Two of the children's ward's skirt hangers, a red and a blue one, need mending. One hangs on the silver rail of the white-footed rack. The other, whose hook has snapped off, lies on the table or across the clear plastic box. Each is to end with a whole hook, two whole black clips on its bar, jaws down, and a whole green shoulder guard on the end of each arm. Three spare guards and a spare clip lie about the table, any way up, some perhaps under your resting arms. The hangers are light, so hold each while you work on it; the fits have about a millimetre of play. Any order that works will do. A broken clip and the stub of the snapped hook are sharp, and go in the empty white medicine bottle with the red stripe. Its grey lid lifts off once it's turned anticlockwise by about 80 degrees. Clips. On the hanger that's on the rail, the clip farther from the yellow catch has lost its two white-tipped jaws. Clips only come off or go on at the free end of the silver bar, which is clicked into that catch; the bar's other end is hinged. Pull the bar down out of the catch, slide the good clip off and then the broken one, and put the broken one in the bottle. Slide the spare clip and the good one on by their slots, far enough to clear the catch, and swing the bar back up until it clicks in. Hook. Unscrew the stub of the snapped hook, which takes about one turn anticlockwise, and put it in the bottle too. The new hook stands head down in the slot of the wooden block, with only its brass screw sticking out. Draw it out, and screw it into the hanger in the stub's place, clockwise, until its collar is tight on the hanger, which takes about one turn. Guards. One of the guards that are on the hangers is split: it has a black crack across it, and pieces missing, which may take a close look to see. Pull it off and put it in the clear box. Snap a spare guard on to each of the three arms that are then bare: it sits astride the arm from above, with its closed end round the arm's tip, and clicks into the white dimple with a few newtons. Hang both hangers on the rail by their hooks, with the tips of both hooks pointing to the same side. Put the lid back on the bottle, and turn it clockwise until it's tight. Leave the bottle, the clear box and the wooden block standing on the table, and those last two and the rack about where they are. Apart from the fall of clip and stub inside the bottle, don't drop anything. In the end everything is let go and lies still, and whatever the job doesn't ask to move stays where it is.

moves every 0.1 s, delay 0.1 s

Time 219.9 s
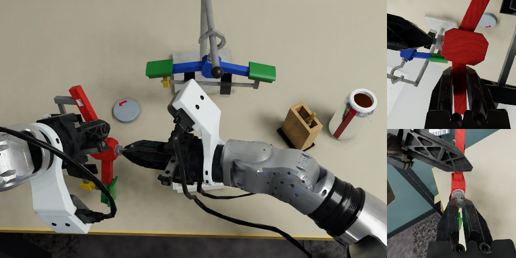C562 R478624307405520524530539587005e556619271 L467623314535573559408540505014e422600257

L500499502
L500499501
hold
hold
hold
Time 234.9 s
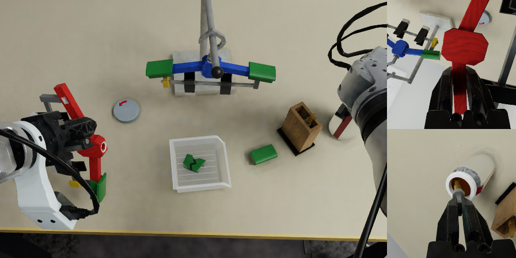C562 R568635332533587536444549433005e548582276 L462624316535572560409540505014e421599254

R496501501501500502516
R496500501501499502513
R497501500
R497500500
R498499501
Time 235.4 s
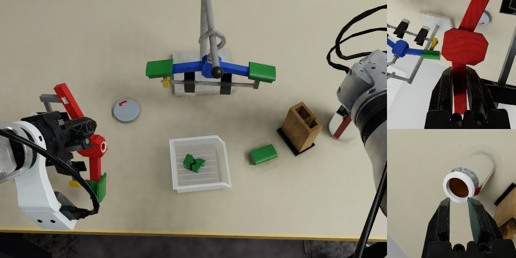C562 R568636332532587537445549433020e549582276 L462624316535572560409540505014e421599254

R498499501
R498499501
hold
hold
hold
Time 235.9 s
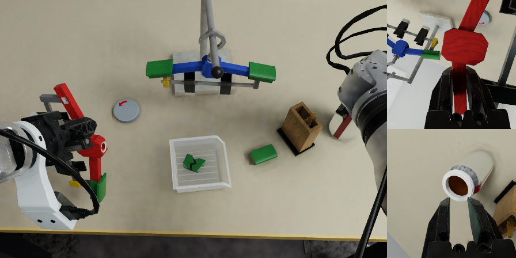C562 R567636332531587538444549433020e549581275 L462624316535572560409540505014e421599254

hold
R498489495501503502500
R495479491501506503500
R493481485502512507500
R491490481503516509500
R491496479503519511500
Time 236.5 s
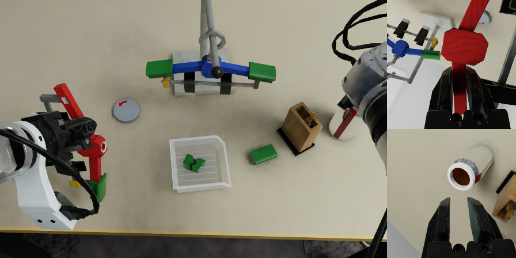C562 R566628329530587538433548443020e550577273 L462624316535572560409540505014e421599254

R489498480503519512500
R488499482503519512527
R487500482504520512527
R485502484503519512515
R483505484503519512500
